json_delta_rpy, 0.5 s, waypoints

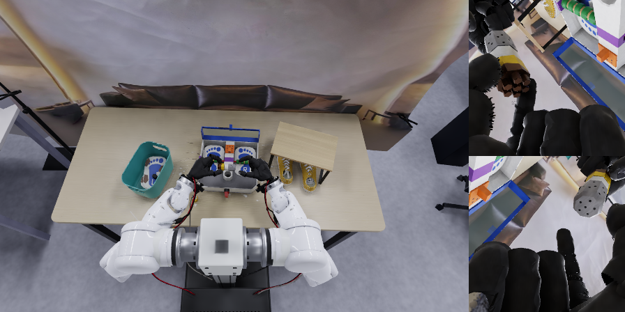R 410 -74 192, 3 100 5, -100 3 -1, 39, tips -49 -120 198, -28 -166 199, -42 -128 96, -29 -131 86, -8 -124 84. L 410 19 194, -2 -100 0, 100 -2 -1, 28, tips -16 134 200, -10 166 186, -28 134 93, -16 135 89, 2 128 78. Camera -147 -24 1279, 49 -2 -87, -2 -100 1

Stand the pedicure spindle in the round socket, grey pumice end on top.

{"right": {"position": {"x": -1.0, "y": 41.9, "z": -0.3}, "rotation": {"roll": 1.9, "pitch": -0.5, "yaw": -0.5}, "grip": 0.45, "thumb": {"thumb_x": 0.4, "thumb_y": -0.3, "thumb_z": -0.1}, "index": {"index_x": 0.3, "index_y": 0.3, "index_z": -0.2}, "little": {"little_x": -0.1, "little_y": 0.0, "little_z": -0.1}}, "left": {"position": {"x": 0.0, "y": 0.1, "z": 0.0}, "grip": 0.15, "thumb": {"thumb_x": -0.4, "thumb_y": -0.3, "thumb_z": 0.2}, "index": {"index_x": -0.2, "index_y": 0.3, "index_z": 0.2}}}
